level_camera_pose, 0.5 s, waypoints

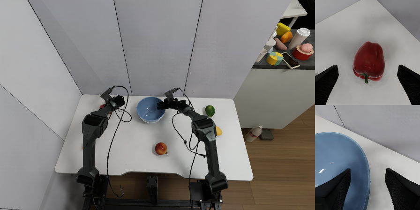R 29 1005 717, -53 62 58, 81 17 56, 55. L -355 997 672, -56 76 32, 57 8 81, 98. Camera 1091, 0 82 57, 100 0 0
R507751429447562558581517556055 L411749418444576532557508581098

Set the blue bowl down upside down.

R506752430447562558581517556000 L413747416444577531557509581100
